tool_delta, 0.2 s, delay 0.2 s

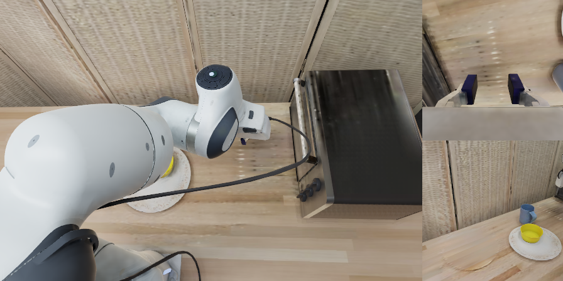R 21 712 354, 14 99 4, -97 13 20, 41. Camera 919, -6 89 44, 100 6 0

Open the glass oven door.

R481431489511504492503
